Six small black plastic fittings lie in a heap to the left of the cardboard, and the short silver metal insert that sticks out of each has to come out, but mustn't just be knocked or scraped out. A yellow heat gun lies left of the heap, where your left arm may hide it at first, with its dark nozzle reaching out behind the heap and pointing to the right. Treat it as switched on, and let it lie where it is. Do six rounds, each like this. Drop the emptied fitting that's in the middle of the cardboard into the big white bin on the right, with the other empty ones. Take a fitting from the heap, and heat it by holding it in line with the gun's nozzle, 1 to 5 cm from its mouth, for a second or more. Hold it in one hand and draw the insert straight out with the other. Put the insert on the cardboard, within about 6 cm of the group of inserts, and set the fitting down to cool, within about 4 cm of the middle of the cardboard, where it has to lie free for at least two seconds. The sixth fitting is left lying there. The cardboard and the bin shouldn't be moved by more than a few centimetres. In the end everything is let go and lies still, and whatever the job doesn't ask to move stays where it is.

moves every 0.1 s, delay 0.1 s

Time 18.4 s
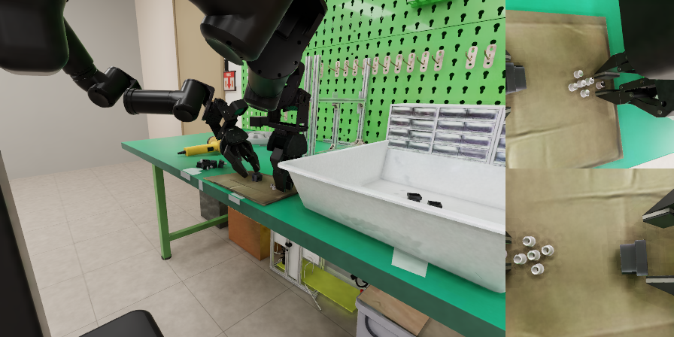C515 R521561415497600503577501564016e499476338 L500556440552574457424517437039e387497464

R501473502 L470480538495479509500
R496472513506499504500 L466482544493472512500
R489477522511498508500 L464484547492469514500
R481487531516497512500 L464485548490467516500
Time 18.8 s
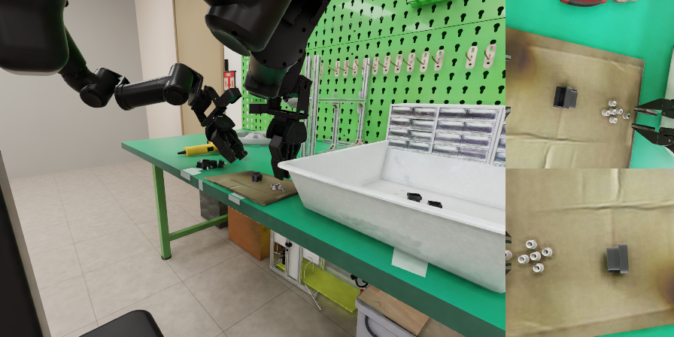C515 R519552418492599508576501564016e500474337 L487549456552579468446501416039e378497467

R474496535519497516500 L465487547488466517500
R477500530516498514526 L476491534490475512500
R482501524513498511526 L486495522493483508500
R490500514507499507518 L490500515494488508500
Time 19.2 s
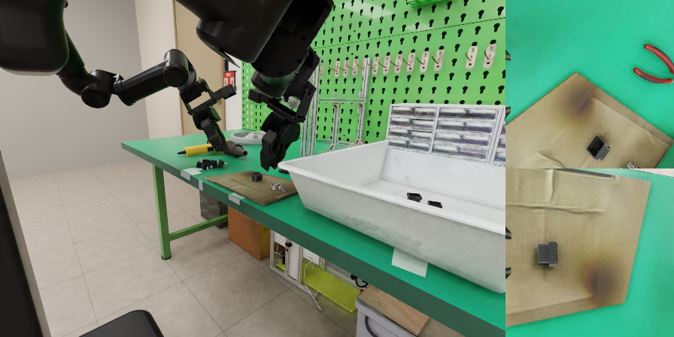C515 R510550431473592530573500568030e498478335 L475546471546585476485481403039e378497467

R498501504501500502505 L493501513494489508500
L494502512499490512500
R499499501 L491502516505490517500e518449550
L488500519512489526500e537438547
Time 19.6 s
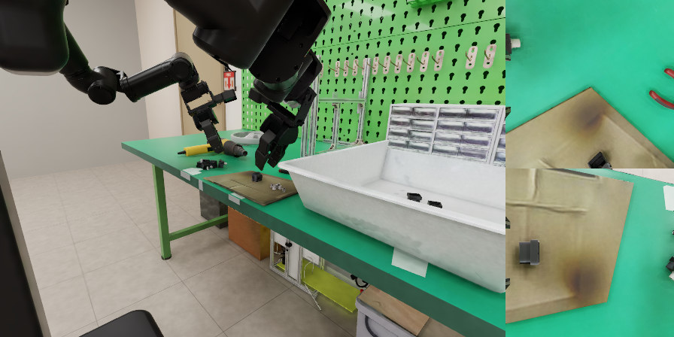C515 R509550433469589533573500568041e497479336 L472548474540588474498473404039e382493471

L484498523516487533500e554430538
L484495525520488536500e564432523
L484492530523488537500e572435509
L488488530520491529500e558448503
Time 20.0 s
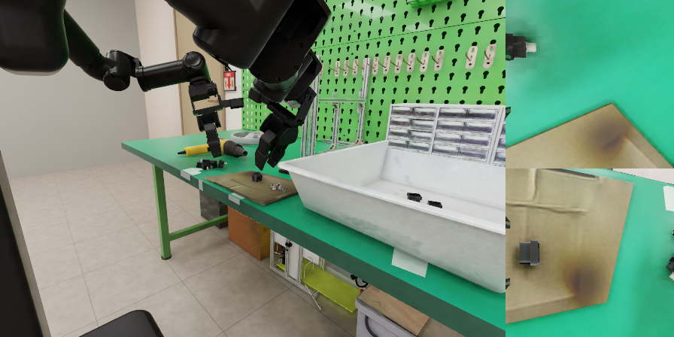C515 R508550433469590532573500568041e498479336 L470553473520597484509482402039e391482478

L492485529516493519500e539462501
L497488524510496509500e519478501
L500496511504498502500
hold
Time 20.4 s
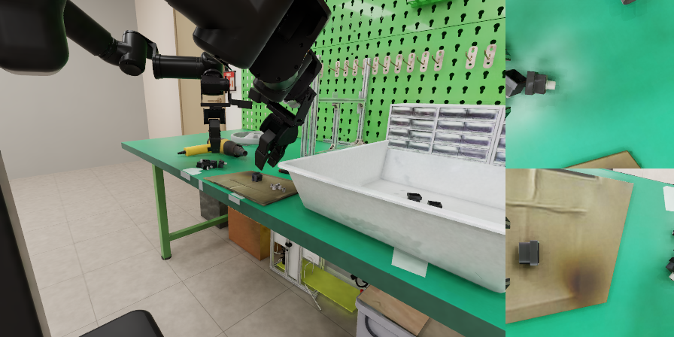C515 R508550433469590532573500569041e498479336 L467549480500600500518500402039e404470479

hold
hold
hold
R495504506 L505508501
R489509512501499501500 L511514501
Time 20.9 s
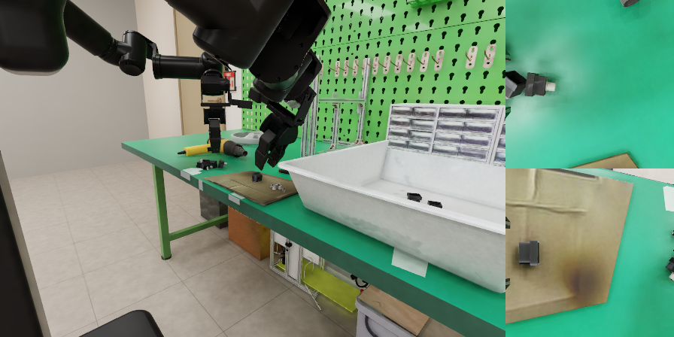C515 R508550433469590532573500569041e497479336 L468550481500600500518500402039e404470479

R488512512 L510515500
R491514508 L506514501e510489498
R493515506 L501514502e506490500
R493516505 L498514507
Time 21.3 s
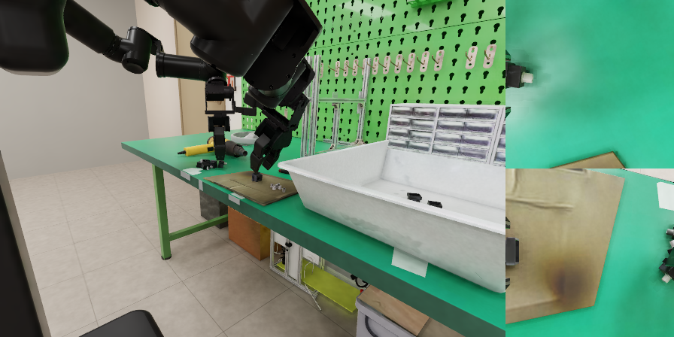C515 R505554437469589533572500569041e496481340 L471556479501600499518498402039e408469477

R494516504 L498515505
R494516503 L499515501
R496510502 L499509500
R498505500 L498503500e503496500
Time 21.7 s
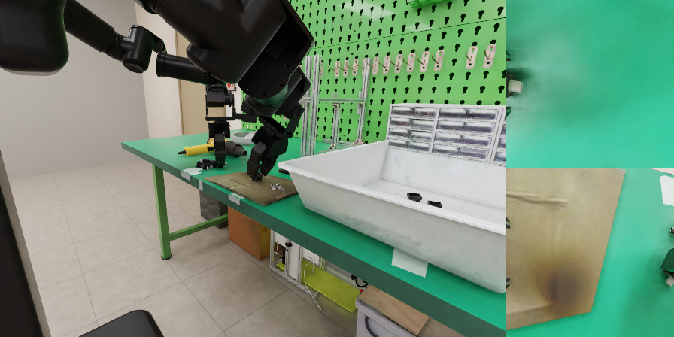C515 R503559439468589533572500569041e494483342 L471561481501600500518500402039e409468476

R500502499500500500460 L500500500500500501460e502494501
R501501499500500500460 L499499505501500501460
R501501499500500500470 L500498502500500500472
R501501499499500500476 L500499501500500500477
